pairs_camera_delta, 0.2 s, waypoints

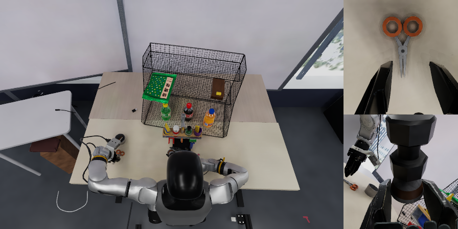R -8 181 919, -90 -41 -12, 43 -88 -21, 34. L -306 236 1030, 14 35 93, 90 34 -26, 42. Camera 1027, -1 -55 -83

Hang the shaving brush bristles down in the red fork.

R: position x=-1 y=+1 z=+29 rotation rx=-18.8 ry=+4.9 rz=+8.9 grip=-34 | L: position x=-8 y=-5 z=-3 rotation rx=+1.0 ry=-1.4 rz=-0.5 grip=+1
